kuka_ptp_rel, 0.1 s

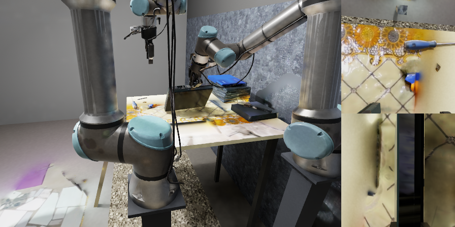R joints 113 -80 115 -151 -97 -76, 516 25 175, 45 6 -89, -88 -11 -46, 24. L joints 69 -85 91 -107 -86 68, 593 240 308, 20 0 -98, 98 3 20, 72. Camera -443 336 462, 89 -18 -41, -20 -98 0

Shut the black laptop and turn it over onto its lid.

R: PTP_REL {A1 0.47, A2 0.24, A3 1.86, A4 -3.77, A5 -0.75, A6 0.18}
R: GRIP(0.0)
L: GRIP(72.8)
